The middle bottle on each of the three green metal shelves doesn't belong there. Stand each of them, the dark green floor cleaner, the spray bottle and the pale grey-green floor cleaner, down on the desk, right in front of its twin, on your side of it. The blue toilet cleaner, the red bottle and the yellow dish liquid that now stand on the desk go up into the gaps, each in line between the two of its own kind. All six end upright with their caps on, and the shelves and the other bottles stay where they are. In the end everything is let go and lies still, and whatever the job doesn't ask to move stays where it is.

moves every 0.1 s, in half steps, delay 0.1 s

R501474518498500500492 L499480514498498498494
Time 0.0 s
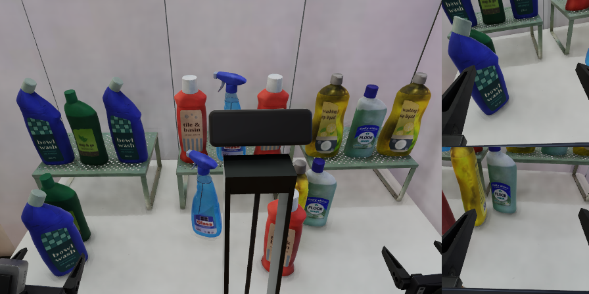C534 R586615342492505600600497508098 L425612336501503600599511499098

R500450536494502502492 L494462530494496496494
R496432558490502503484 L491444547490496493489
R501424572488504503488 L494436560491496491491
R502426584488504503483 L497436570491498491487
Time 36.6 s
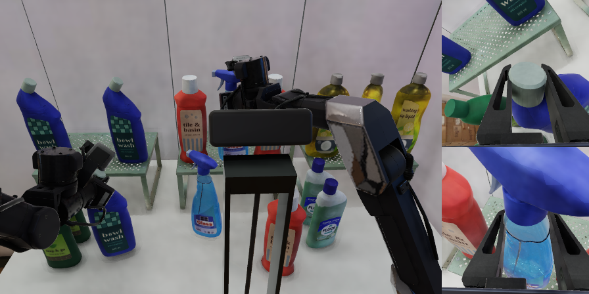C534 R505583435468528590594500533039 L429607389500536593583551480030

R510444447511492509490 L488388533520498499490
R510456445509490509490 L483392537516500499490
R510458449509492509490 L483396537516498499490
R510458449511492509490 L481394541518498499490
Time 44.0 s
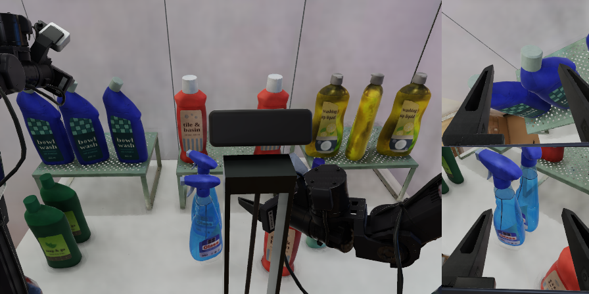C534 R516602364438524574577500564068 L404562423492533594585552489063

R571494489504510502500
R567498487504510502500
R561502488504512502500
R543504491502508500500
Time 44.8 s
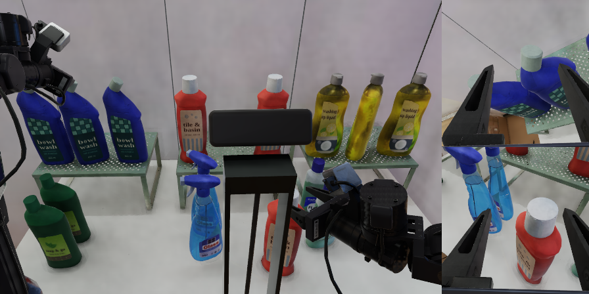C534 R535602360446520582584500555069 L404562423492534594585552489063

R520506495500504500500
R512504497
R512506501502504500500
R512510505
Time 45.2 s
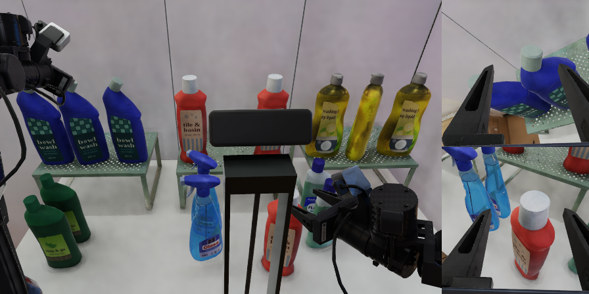C534 R538602360448520583585500553069 L404562423492534594585552489063

R512514507500504500500
R510514507
R506510502
R502506500
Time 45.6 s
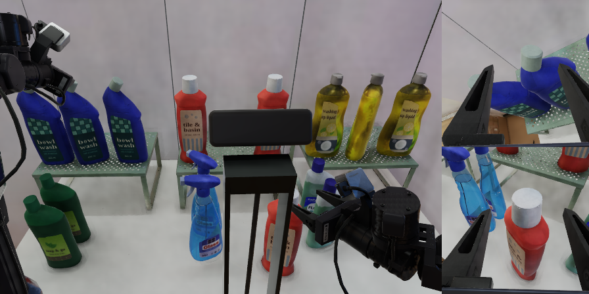C534 R540604361449519584586501551069 L404562423492534594585552489063

R502504500
R502504500
hold
hold
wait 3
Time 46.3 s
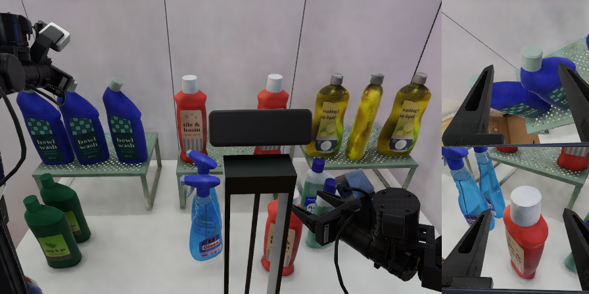C534 R540604361450519584586501551069 L404562423492534594585552489063

hold
R487516519
R478526535
R484534533498504494500
R490528525
R488522523
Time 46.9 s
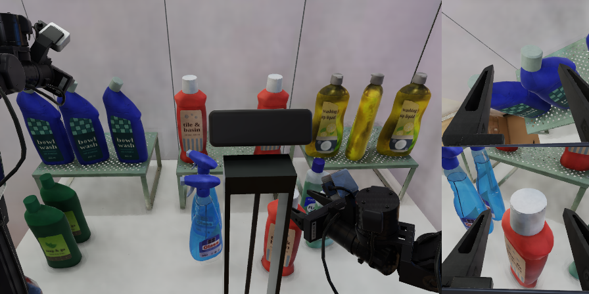C534 R537608366450519584586501551069 L404562423492534594585552489063

R489520521
R491518519
R493512514
R495512512
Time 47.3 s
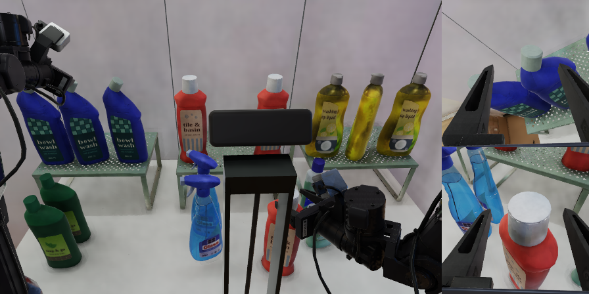C534 R535611369450519584586501551069 L404562423492534594585552489063

R495510512
R495510512
R493510512
R495508508
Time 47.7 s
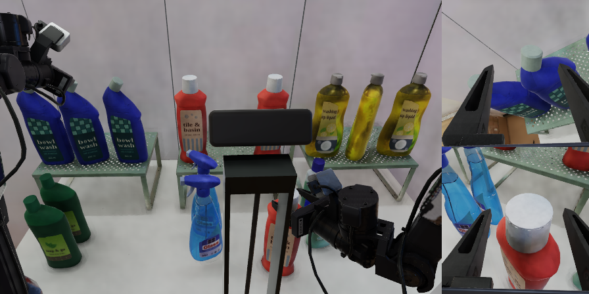C534 R533613372450519585586501551069 L404562423492534594585552489063

R498506504500500498460
R500502500502500500460
R500500500500500500460
R500502500500500498460
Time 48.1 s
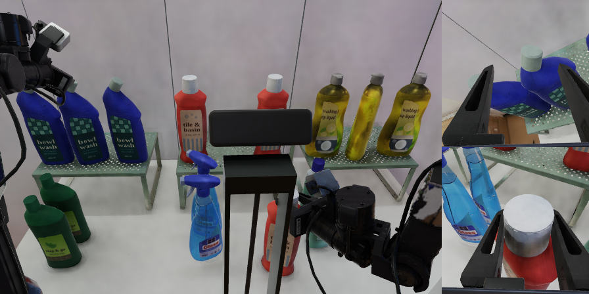C534 R533613373450519585586501551041 L404562423492534594585552489063

R500502500500500498460
R500500500500500500460
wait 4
R496482502504500504490
R494462504507500509490
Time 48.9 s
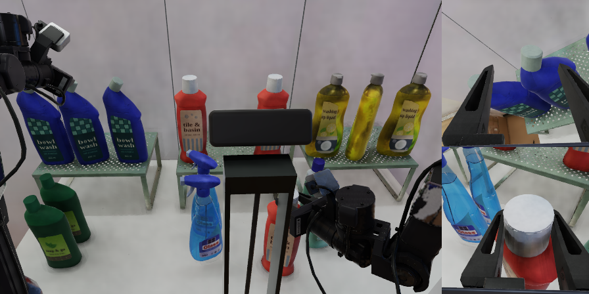C534 R533613373450519585586500551041 L404562423492534594585552489063

R491436511506500506490
R491410517507500509490
R481376543511500513490
R472358564513500515490
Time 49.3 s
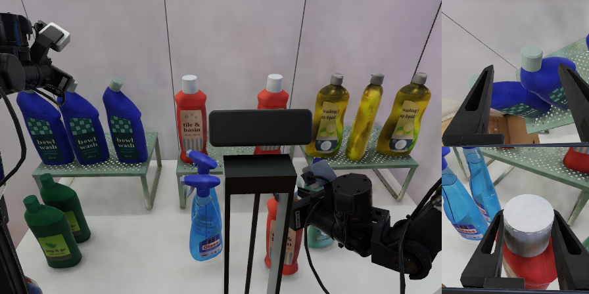C534 R532609375450524583586499551041 L404562423492534594585552489063

R467360578513502513490
R466366584513502513490
R464376588513502511490
R464382588511502509490
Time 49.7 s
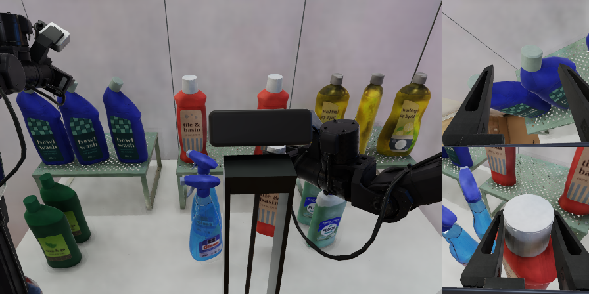C534 R525590389449521583585500552041 L404562423492534594585552489063

R467392580511502509490
R469398572513502509490
R473410566511502509490
R474416560511502509490
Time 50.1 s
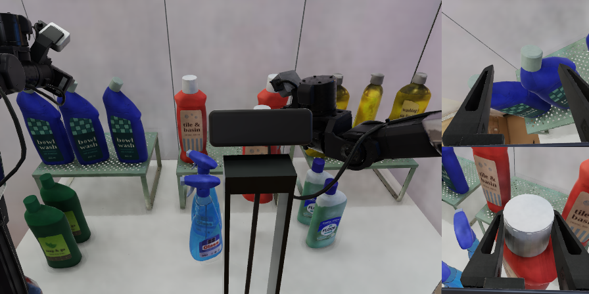C534 R518578404450521584586500551041 L404562423492534594585552489063

R476422561511502509490
R474424560513500509490
R476428562513502509490
R478432565513502509490
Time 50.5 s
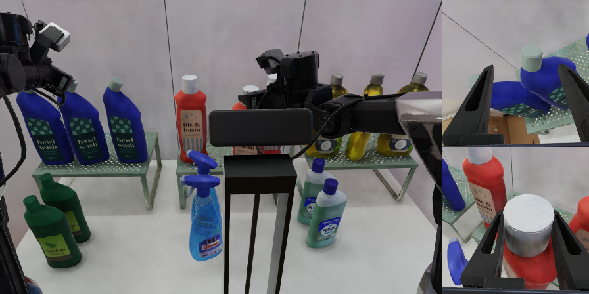C534 R513572416451521584586500551041 L404562423492534594585552489063

R476438564513502509490
R476442564513502509490
R476452562511502509490
R478458559511502509490
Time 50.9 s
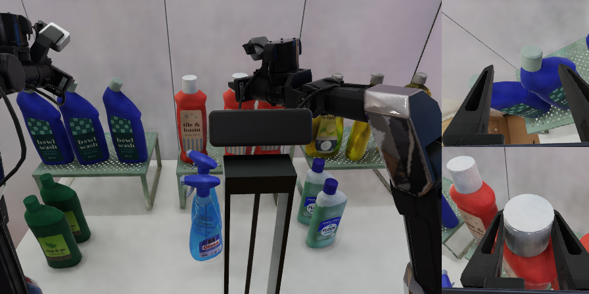C534 R507570430452521585587500550041 L404562423492534594585552489063

R485468545513502509490
R490476533513500509490
R495478516512500507490
R500476506514502507490
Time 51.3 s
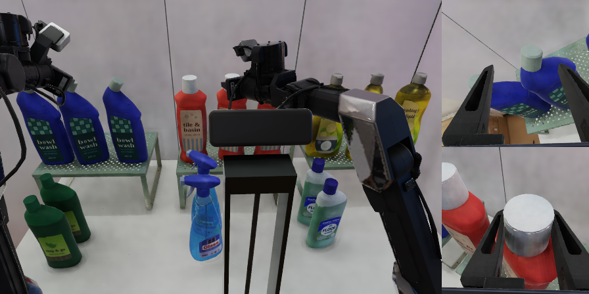C534 R504575439452521585587500549041 L404562423492534594585552489063

R502476498510500507490
R502488496504500502490
R504500498500502500490
R502512498498502498490
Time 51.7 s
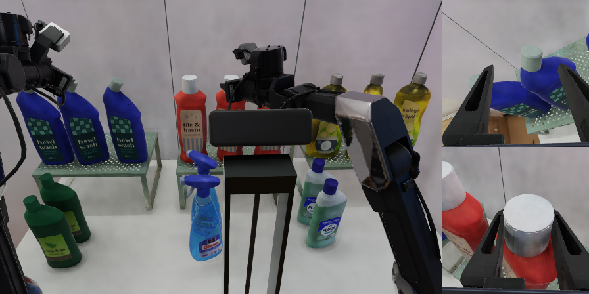C534 R503576439452519586587500549041 L404562423492534594585552489063

R502508498498500498532
R502504500498500498532
R502502500498500500526
R502496500500500500507
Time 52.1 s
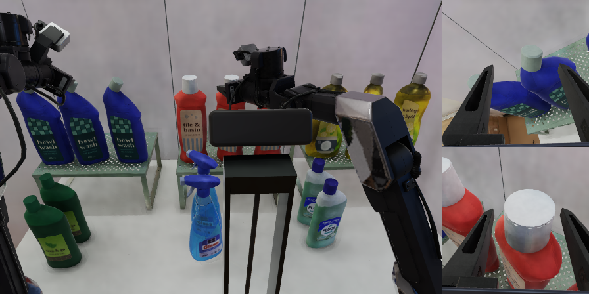C534 R504577439452520585587500549067 L404562423492534594585552489063

R500496500
R500496500
R500496500
R505482488
R511468479
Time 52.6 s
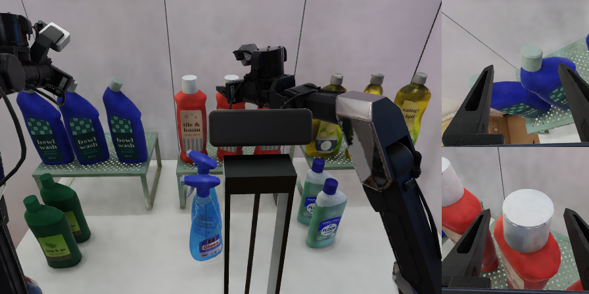C534 R504577439452520585587500549071 L404562423492534594585552489063

R518448465
R525432456
R527428452
R525428452
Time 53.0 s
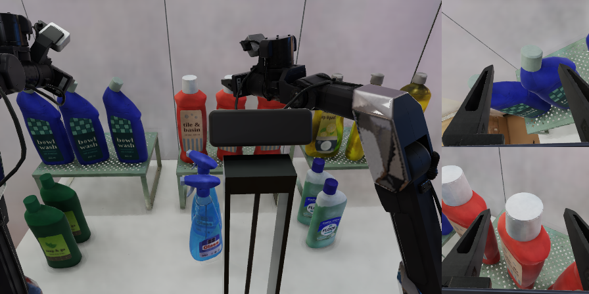C534 R508569433452521585587500549071 L404562423492534594585552489063

R528424446
R532414438
R521436457506502502500
R507466482506502502500
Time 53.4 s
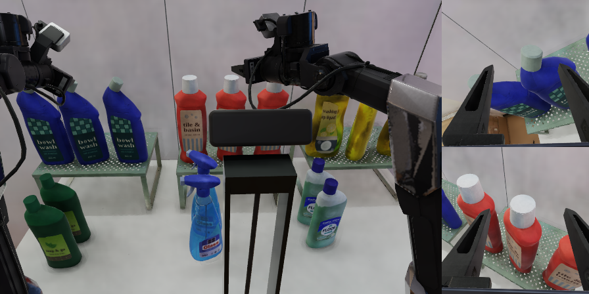C534 R514556423452521585587500549071 L404562423492534594585552489063

R498494496
R498506500
hold
hold
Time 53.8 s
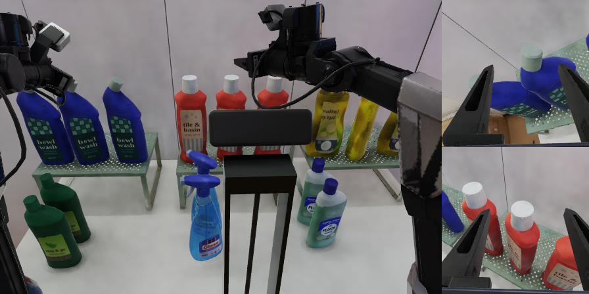C534 R514554422452519586587500549071 L404562423492534594585552489063

hold
hold
hold
hold
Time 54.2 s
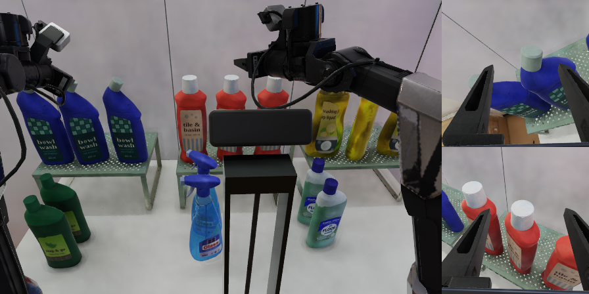C534 R514554422452519586587500549071 L404562423492534594585552489063

hold
hold
hold
hold
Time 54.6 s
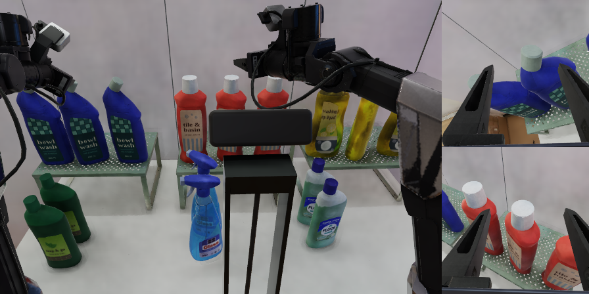C534 R514554422452519586587500549071 L404562423492534594585552489063

hold
hold
hold
hold
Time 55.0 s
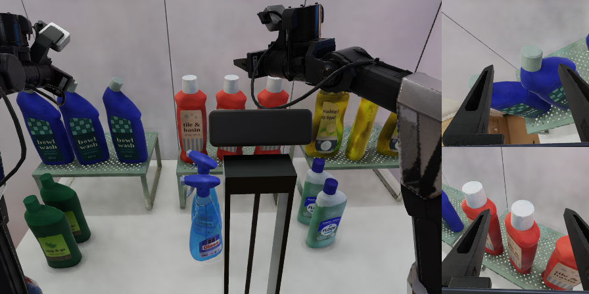C534 R514554422452519586587500548071 L404562423492534594585552489063

done
